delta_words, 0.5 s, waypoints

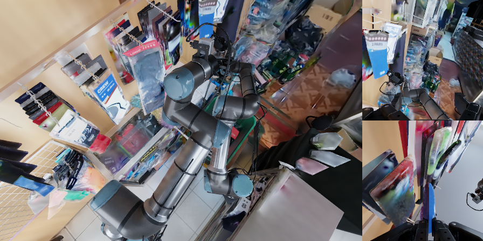R 162 780 803, -59 -77 -24, 34 3 -94, 8. L 152 561 469, 53 48 70, 84 -24 -48, 88. Camera 1252, 0 94 35, 100 0 0

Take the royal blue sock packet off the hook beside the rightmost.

R right 31 up 77 near 169 tipnear 15 ccw 22 tipleft 6 close 8 L right 0 tipaway 0
